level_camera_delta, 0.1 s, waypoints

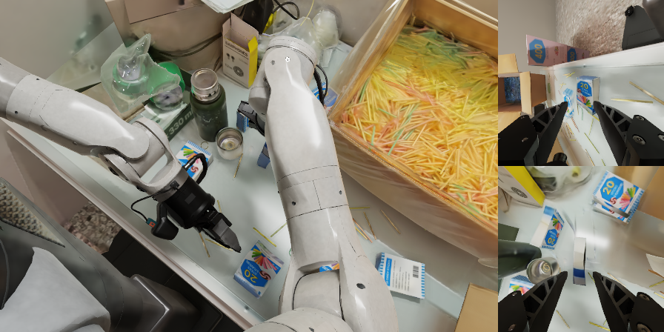R 46 665 358, 1 98 19, 93 6 -36, 43. L -37 696 141, 61 60 -52, -49 80 34, 44. Camera 776, 0 92 40, 100 0 0

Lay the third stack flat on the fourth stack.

R499504506498498499501 L499501499500500502500
